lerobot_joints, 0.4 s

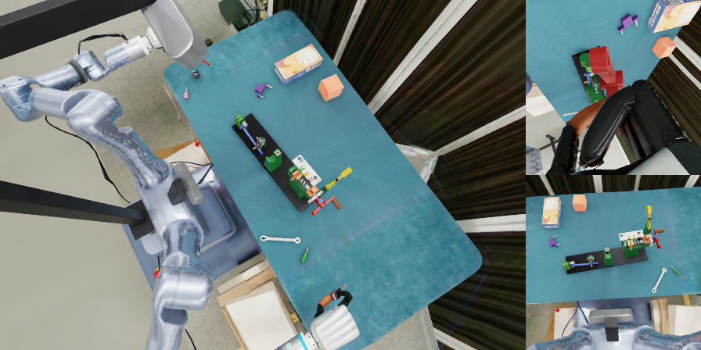R joints -43 -91 95 -100 174 34 76, 298 -456 274, 45 67 -59, 84 -10 53, 17, tips -35 96 111, -58 111 138, -43 77 79, -57 76 66, -73 78 56. L joints 43 -78 -80 -103 151 36 -49, 294 435 276, 46 -62 -63, 87 15 47, 14, tips 12 97 114, 35 117 140, 30 83 80, 44 81 69, 59 84 56. Camera 197 -224 1051, 12 20 -97, 87 -50 0
{"right_j1.pos": -43.2, "right_j2.pos": -91.0, "right_j3.pos": 95.5, "right_j4.pos": -99.7, "right_j5.pos": 174.3, "right_j6.pos": 34.0, "right_j7.pos": 75.7, "right_grip.pos": 17, "right_thumb_x.pos": -34.6, "right_thumb_y.pos": 95.6, "right_thumb_z.pos": 111.0, "right_index_x.pos": -57.6, "right_index_y.pos": 111.5, "right_index_z.pos": 137.8, "right_middle_x.pos": -42.6, "right_middle_y.pos": 77.1, "right_middle_z.pos": 78.7, "right_ring_x.pos": -56.9, "right_ring_y.pos": 76.2, "right_ring_z.pos": 66.1, "right_little_x.pos": -72.6, "right_little_y.pos": 78.1, "right_little_z.pos": 56.4, "left_j1.pos": 43.3, "left_j2.pos": -78.1, "left_j3.pos": -79.8, "left_j4.pos": -103.0, "left_j5.pos": 151.1, "left_j6.pos": 35.5, "left_j7.pos": -49.0, "left_grip.pos": 14, "left_thumb_x.pos": 11.5, "left_thumb_y.pos": 96.9, "left_thumb_z.pos": 114.1, "left_index_x.pos": 34.6, "left_index_y.pos": 117.2, "left_index_z.pos": 139.6, "left_middle_x.pos": 30.0, "left_middle_y.pos": 83.4, "left_middle_z.pos": 79.7, "left_ring_x.pos": 44.4, "left_ring_y.pos": 81.4, "left_ring_z.pos": 69.3, "left_little_x.pos": 58.5, "left_little_y.pos": 84.3, "left_little_z.pos": 56.3}

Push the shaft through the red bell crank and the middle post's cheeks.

{"right_j1.pos": -43.3, "right_j2.pos": -93.7, "right_j3.pos": 96.3, "right_j4.pos": -102.7, "right_j5.pos": 170.3, "right_j6.pos": 32.1, "right_j7.pos": 78.6, "right_grip.pos": 0, "right_thumb_x.pos": -34.7, "right_thumb_y.pos": 95.5, "right_thumb_z.pos": 111.1, "right_index_x.pos": -57.6, "right_index_y.pos": 111.5, "right_index_z.pos": 137.8, "right_middle_x.pos": -42.6, "right_middle_y.pos": 77.1, "right_middle_z.pos": 78.7, "right_ring_x.pos": -56.9, "right_ring_y.pos": 76.2, "right_ring_z.pos": 66.1, "right_little_x.pos": -72.5, "right_little_y.pos": 78.1, "right_little_z.pos": 56.4, "left_j1.pos": 43.3, "left_j2.pos": -78.1, "left_j3.pos": -79.8, "left_j4.pos": -103.0, "left_j5.pos": 151.1, "left_j6.pos": 35.5, "left_j7.pos": -49.0, "left_grip.pos": 0, "left_thumb_x.pos": 11.7, "left_thumb_y.pos": 96.6, "left_thumb_z.pos": 114.8, "left_index_x.pos": 34.6, "left_index_y.pos": 117.2, "left_index_z.pos": 139.5, "left_middle_x.pos": 30.0, "left_middle_y.pos": 83.5, "left_middle_z.pos": 79.7, "left_ring_x.pos": 44.4, "left_ring_y.pos": 81.4, "left_ring_z.pos": 69.2, "left_little_x.pos": 58.5, "left_little_y.pos": 84.3, "left_little_z.pos": 56.3}
